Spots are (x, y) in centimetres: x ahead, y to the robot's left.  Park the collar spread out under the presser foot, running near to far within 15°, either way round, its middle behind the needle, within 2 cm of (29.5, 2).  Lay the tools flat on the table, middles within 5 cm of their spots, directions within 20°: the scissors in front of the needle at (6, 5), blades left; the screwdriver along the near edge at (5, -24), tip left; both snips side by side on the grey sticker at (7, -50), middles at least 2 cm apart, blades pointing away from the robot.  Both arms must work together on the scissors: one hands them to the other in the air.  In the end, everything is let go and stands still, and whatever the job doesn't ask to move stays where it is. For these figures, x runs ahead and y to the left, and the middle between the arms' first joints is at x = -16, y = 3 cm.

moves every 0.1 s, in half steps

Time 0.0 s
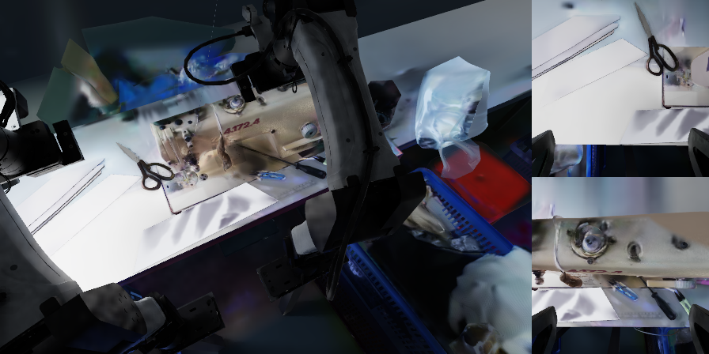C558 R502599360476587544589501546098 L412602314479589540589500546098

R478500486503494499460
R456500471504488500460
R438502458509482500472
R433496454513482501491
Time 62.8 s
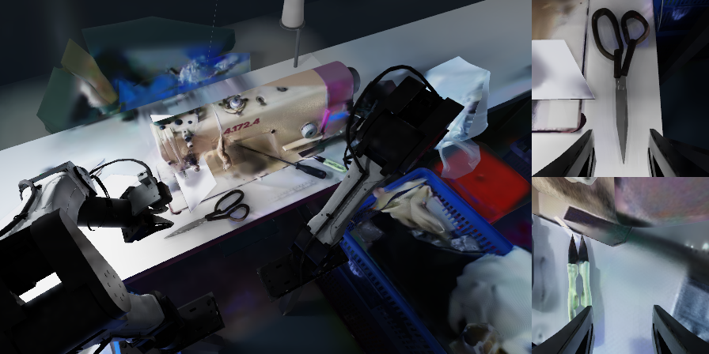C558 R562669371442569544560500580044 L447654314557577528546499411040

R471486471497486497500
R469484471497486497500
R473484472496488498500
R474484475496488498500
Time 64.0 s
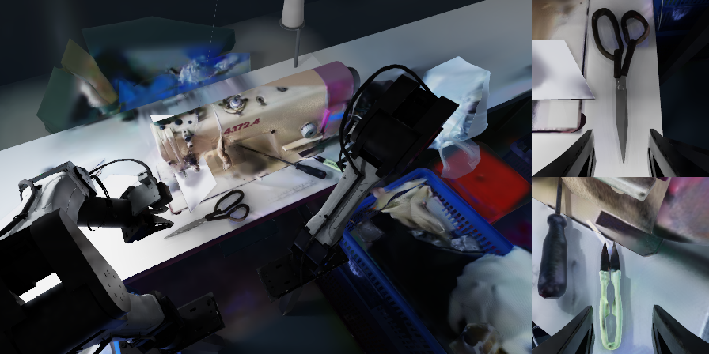C558 R556667366439570537552500586044 L447654314557577528546499411040

R495494491
R496500494
R500502496
hold
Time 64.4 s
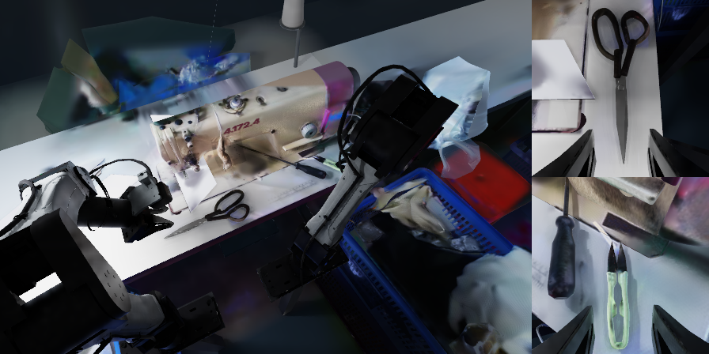C558 R555667365438570535551501586044 L447654314557577528546499411040

hold
hold
R493516506
R488528508501498498500
R487536509
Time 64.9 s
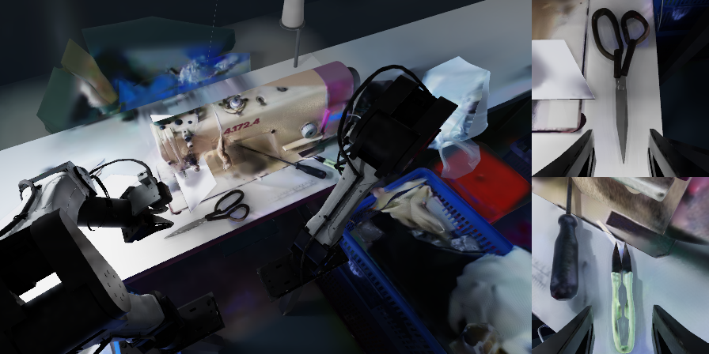C558 R553668364438570535550502587044 L447654314557577528546499411040

R489536515
R493534515501500498500
R496532514
R499528511
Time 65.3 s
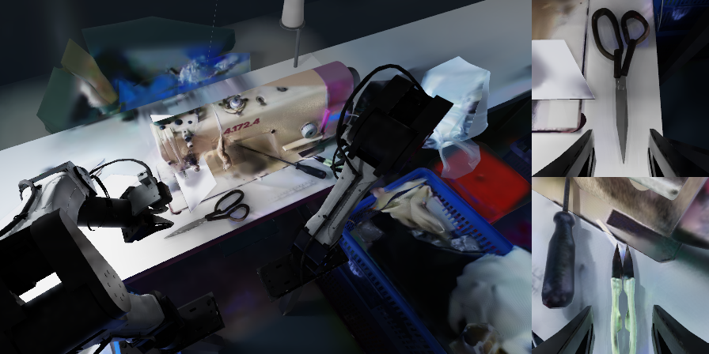C558 R552671366439571535549499587044 L447654314557577528546499411040

R498530510
R496534509
R493536510
R494536508
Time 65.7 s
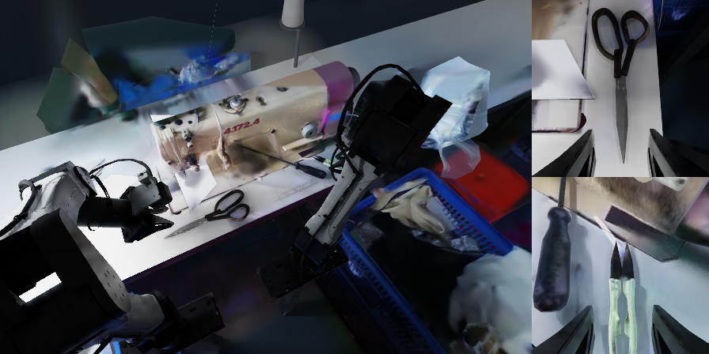C558 R551673366439571535549499587044 L447654314557577528546499411040

R496528509
R498524508
R499520506
R498518505
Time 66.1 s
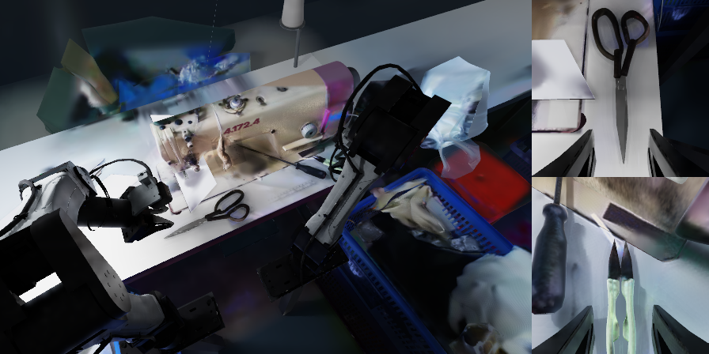C558 R551674366439571535549499587044 L447654314557577528546499411040

R498518505
R498518505
R498516504
R499512502
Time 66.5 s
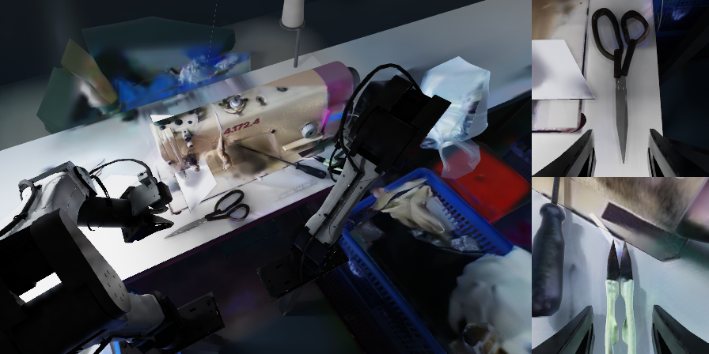C558 R551675367438571535549500587044 L447654314557577528546499411040

R499512502
R499512502
R500512500
R501512498
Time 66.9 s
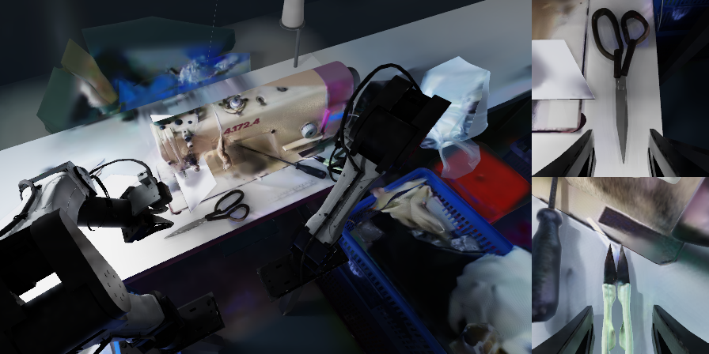C558 R551675368438569536550500586044 L447654314557577528546499411040

R502512496
R502512495
R502512495
R502512495497498497467
R502512495497498497467
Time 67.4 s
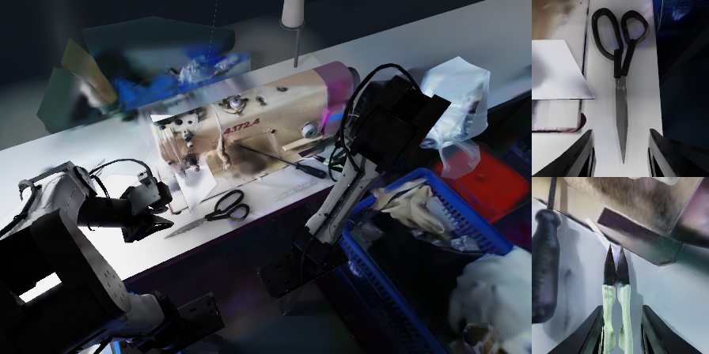C558 R551675368437569537550500586023 L447654314557577528546499411040

R503512493495498496483
R503510493495498496494
R502510495497498497494
R502510495497498497495
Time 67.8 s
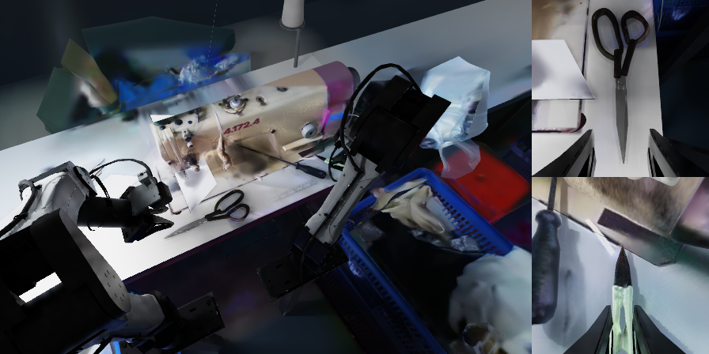C558 R550675368437569537550500586017 L447654314557577528546499411040

R509492491497498497505
R515474487
R520460485
R523448484
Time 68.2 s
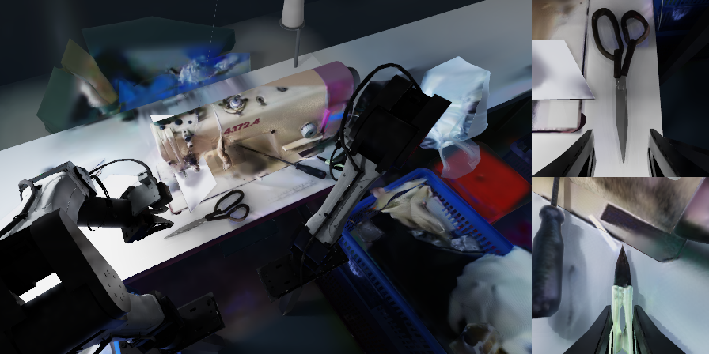C558 R551674367438571534549502587017 L447654314557577528546499411040

R518450489
R511454494
R503458497506498501500
R504460500506500501500
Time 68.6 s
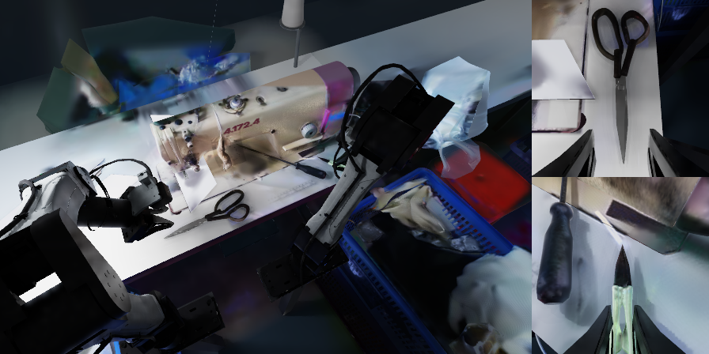C558 R553672365438571532549504587017 L447654314557577528546499411040

R505462502509500500500
R505472504507500499500
R500484504
R498494505
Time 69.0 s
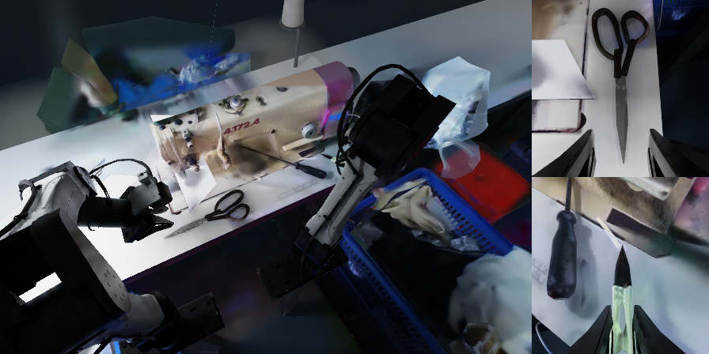C558 R554669365439572533548501588017 L447654314557577528546499411040

R496498505
R498500505
R498500504
hold
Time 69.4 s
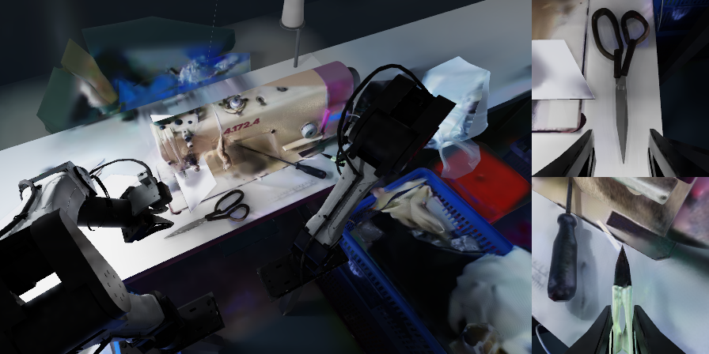C558 R553668365438571534548501587017 L447654314557577528546499411040

hold
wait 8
R517492506499510502500
R535482509497520501500
R559478516497532501500
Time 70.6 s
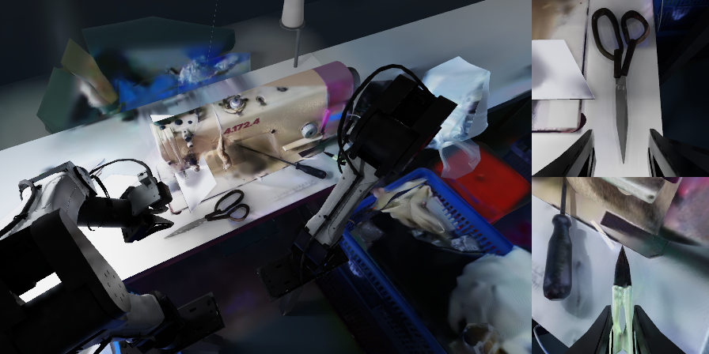C558 R555668366439571535551501586017 L447654314557577528546499411040

R575480519496542498500
R581486519497546501500
R583492520500548500500
R587496526502550501500
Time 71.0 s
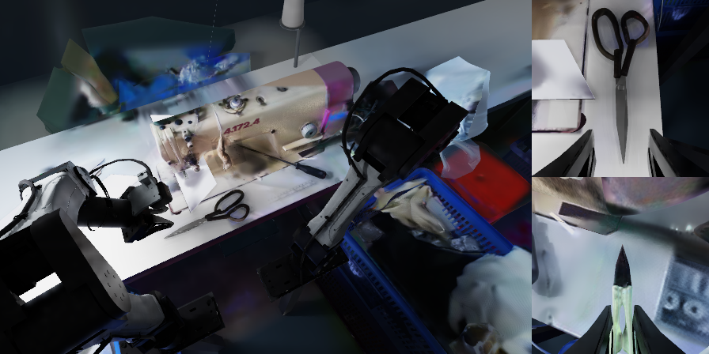C558 R568666368449572548570502572017 L447654314557577528546499411040

R588500529504552502500
R564500525504538502500
R551512532504532500500
R541522536502528501500
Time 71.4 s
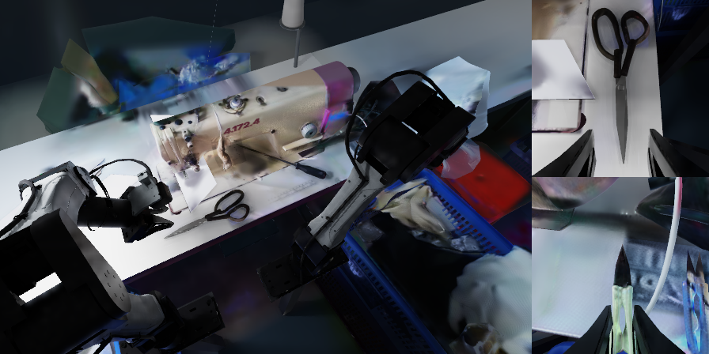C558 R577666371460571558582500557017 L447654314557577528546499411040

R536528536502526501500
R523536530499520502500
R510538526498512504500
R503538523498506504500
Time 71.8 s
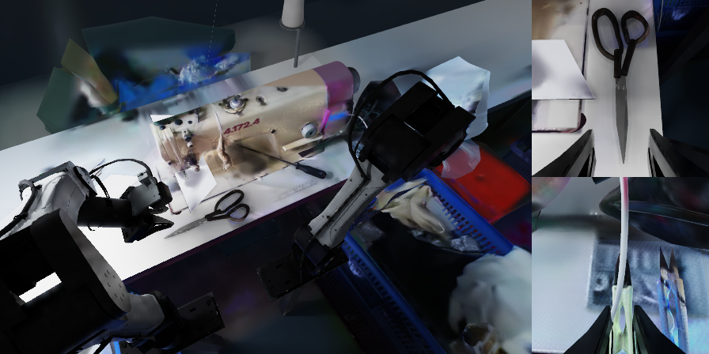C558 R581668375465571561587500550017 L447654314557577528546499411040

R500534520
R499532517
R499528517
R498528519
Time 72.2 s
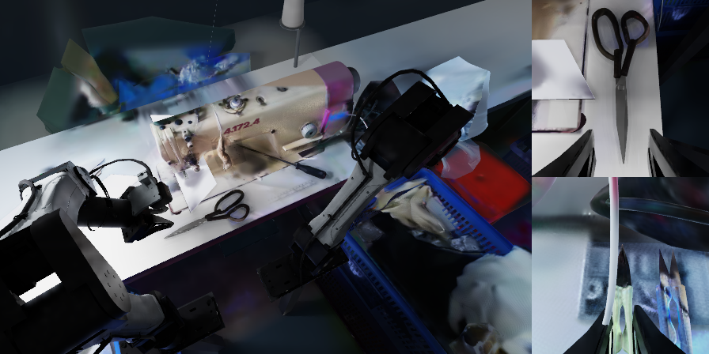C558 R581671377465571562587500549017 L447654314557577528546499411040

R498528514
R499524511
R499520506
R500516504
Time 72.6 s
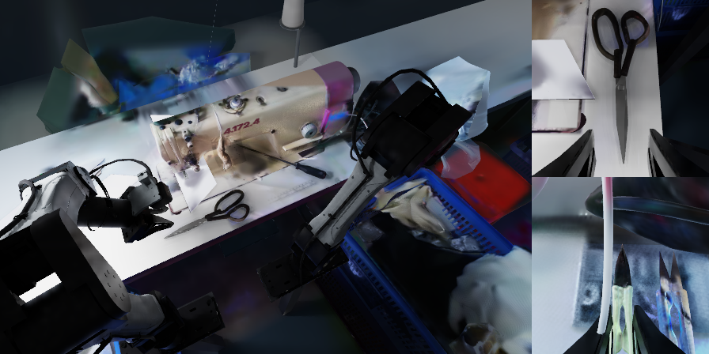C558 R580672378465570562587500549017 L447654314557577528546499411040

R500516504
R498516504
R498516504
R499516502
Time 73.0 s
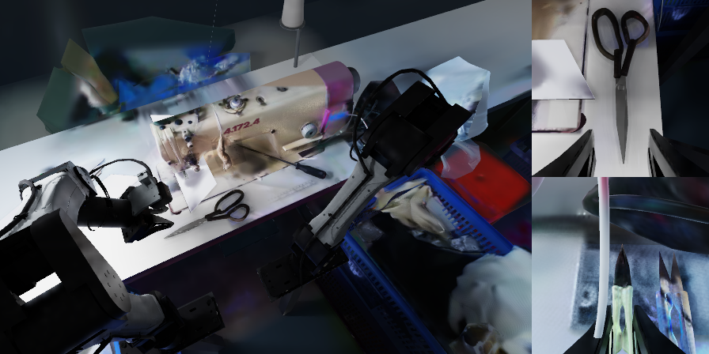C558 R580673379465570562587501549017 L447654314557577528546499411040

R500512500
R501506498
hold
hold
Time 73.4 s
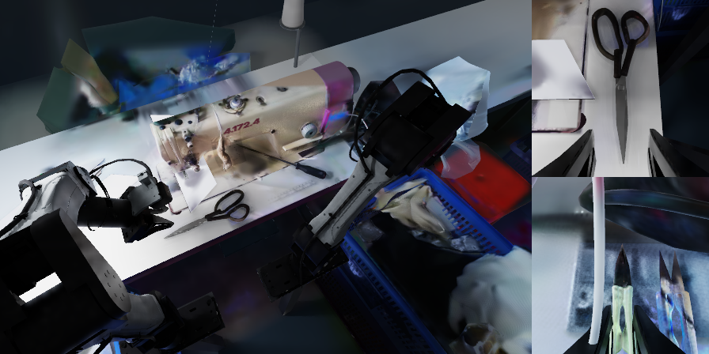C558 R581674379465570562587501549017 L447654314557577528546499411040

hold
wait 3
R501502498498500499519
R501500498498500499519
R500500500498500499512
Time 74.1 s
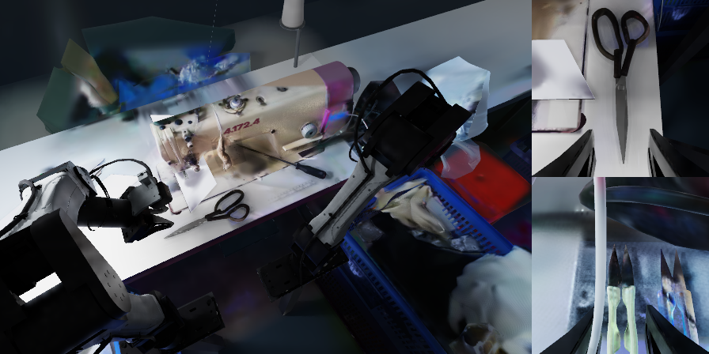C558 R580674379465571561587501548035 L447654314557577528546499411040

hold
hold
hold
R501492498
R502484496
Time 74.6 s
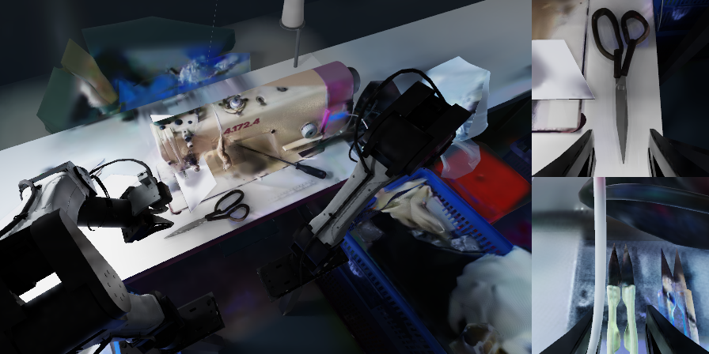C558 R580675379465571561587501549035 L447654314557577528546499411040

R507464490
R509444484
R504436482497512503500
R499432484491522505500
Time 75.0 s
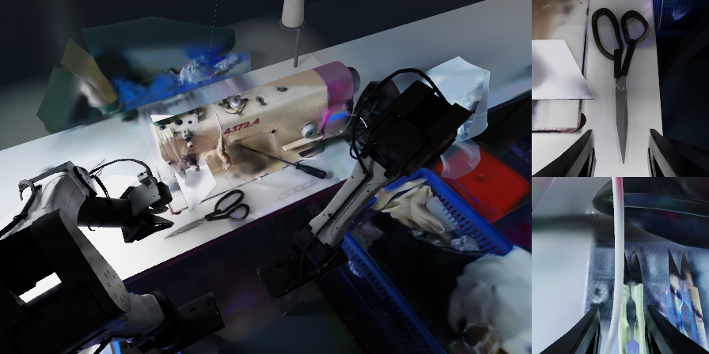C558 R579671377464572560588505547035 L447654314557577528546499411040

R491442485486534511500
R481462483479540517500
R476478480475546521500
R474482484475546521500
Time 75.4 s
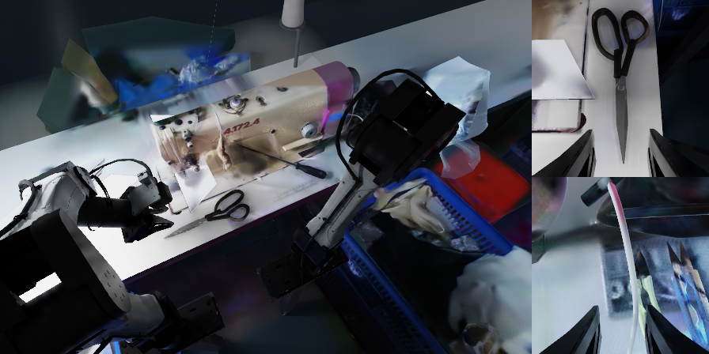C558 R577666375469575558594515532035 L447654314557577528546499411040

R477480487476548520500
R481478489479548517500
R482480492479550517500
R484482493480550515500
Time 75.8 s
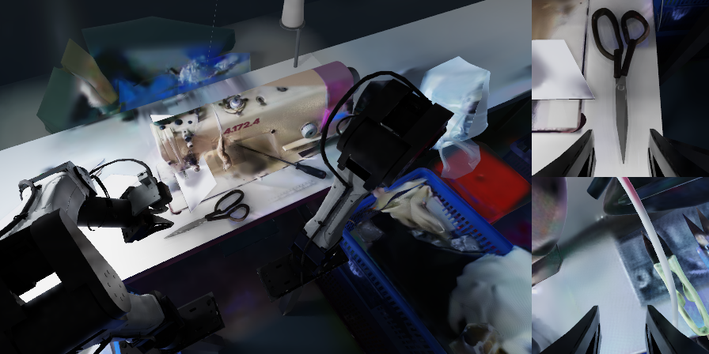C558 R570666372472580553595530505035 L447654314557577528546499411040

R485482495480550515500
R487482494481550513500
R487482494483550514500
R485484493483550514500
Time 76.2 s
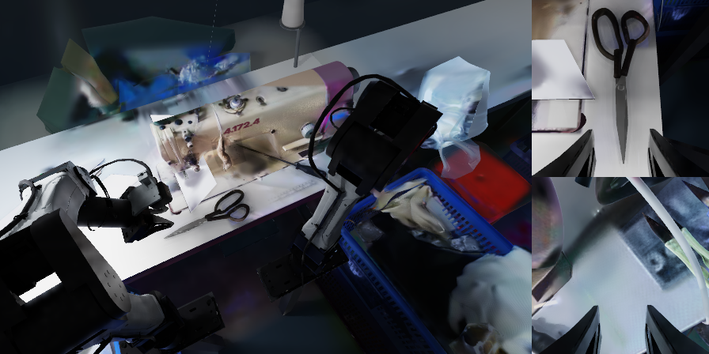C558 R567666370475584549591537482035 L447654314557577528546499411040

R484484493483550514500
R484486493481550513500
R482486492481550513500
R481486489480550515500
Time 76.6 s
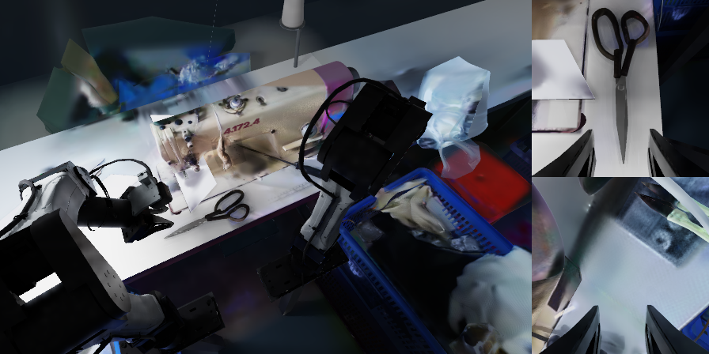C558 R562665369479588544580541456035 L447654314557577528546499411040

R480488486480552515500
R480490486479552517500
R478490486480552515500
R478490486480552515500
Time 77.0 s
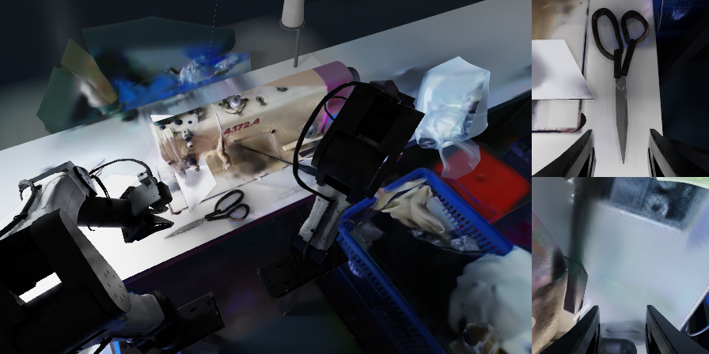C558 R557665367480590538563541434035 L447654314557577528546499411040

R478490486480550515500
R480490486480550515500
R480490486480552515500
R478490486480552515500
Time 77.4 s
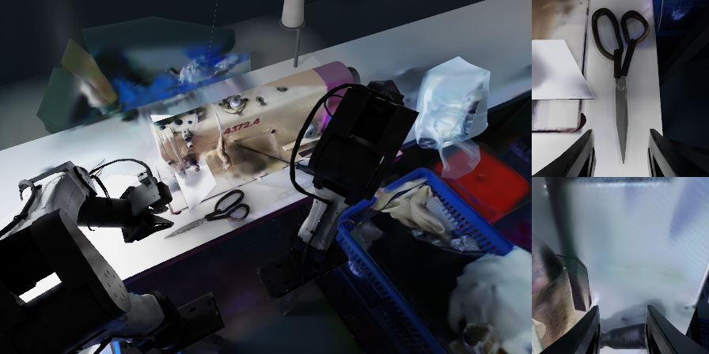C558 R553666365479592532545538419035 L447654314557577528546499411040

R478488486478552514500
R476490485478550514500
R476492485478550514500
R477490487478550514500
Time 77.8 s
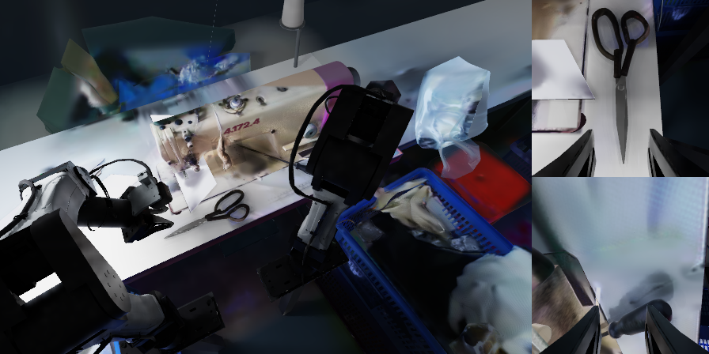C558 R547666363477594525518529406035 L447654314557577528546499411040

R479490488478550514500
R479488488478550514500
R479488488479550512500
R478488490479550512500
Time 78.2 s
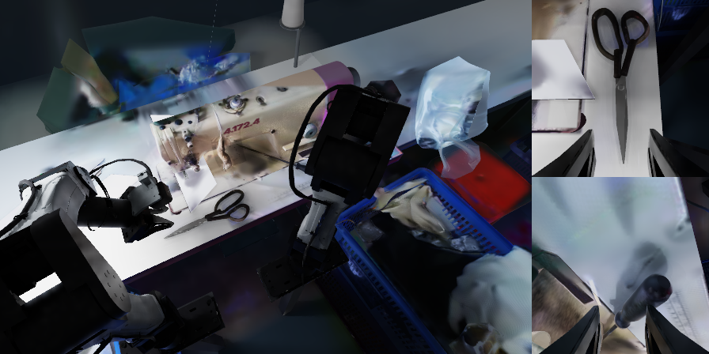C558 R542666361473595519494518402035 L447654314557577528546499411040

R489488495486538507500
R489488495486536507500
R491488496488532508500
R488490497488530508500
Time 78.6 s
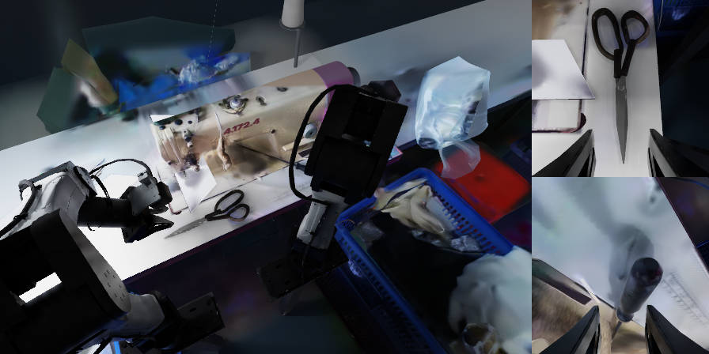C558 R539666360472595515477509403035 L447654314557577528546499411040

R488490497488530508500
R486490496486530507500
R485490495485530509500
R488490497488524508500
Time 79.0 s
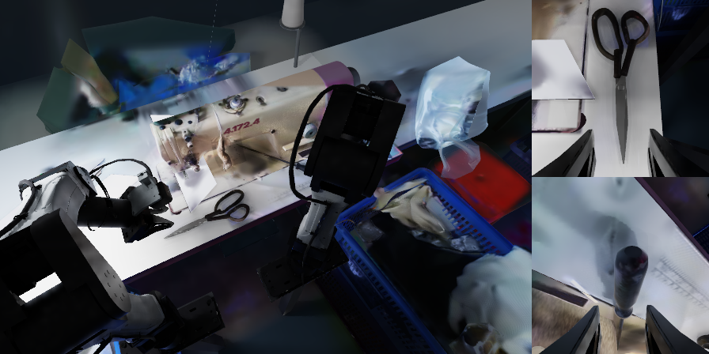C558 R537666359470595512464501407035 L447654314557577528546499411040

R494490499493516506500
R498490504497510503500
R500490504
R500490504
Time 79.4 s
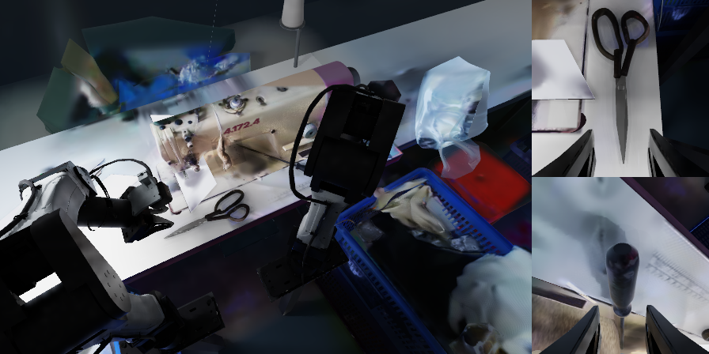C558 R536666358469594512459498409035 L447654314557577528546499411040

R500490504
R500492504
R499496502
R499498502
